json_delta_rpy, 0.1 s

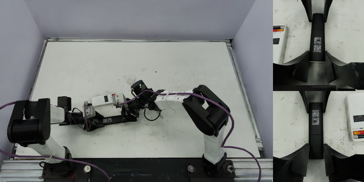R 238 74 30, -13 79 -59, 99 15 -2, 33. L 221 177 18, 17 -93 -31, -98 -18 1, 40. Camera -164 12 939, 51 0 -86, -1 -100 0

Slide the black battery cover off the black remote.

{"right": {"position": {"x": 1.0, "y": -9.8, "z": -3.7}, "rotation": {"roll": -1.4, "pitch": 1.0, "yaw": -1.1}}, "left": {"grip": 0.00}}
